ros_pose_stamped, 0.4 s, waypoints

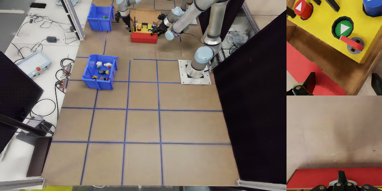R 566 -62 56, -20 -1 -98, -4 -100 2, 0. L 332 -17 49, 52 -10 -85, -78 -44 -43, 88. Camera 465 1133 1020, -3 -46 -89, -100 -1 3
right_pose: {position: {x: 0.5665, y: -0.0623, z: 0.0560}, orientation: {x: 0.995, y: -0.023, z: -0.101, w: 0.006}}
right_gripper: {position: 0.0000}
left_pose: {position: {x: 0.3319, y: -0.0165, z: 0.0493}, orientation: {x: -0.809, y: 0.517, z: -0.258, w: 0.103}}
left_gripper: {position: 0.0876}

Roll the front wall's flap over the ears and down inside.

right_pose: {position: {x: 0.5745, y: -0.0315, z: 0.0937}, orientation: {x: 0.995, y: -0.024, z: -0.059, w: 0.073}}
right_gripper: {position: 0.0304}
left_pose: {position: {x: 0.3320, y: -0.0166, z: 0.0496}, orientation: {x: -0.809, y: 0.517, z: -0.259, w: 0.103}}
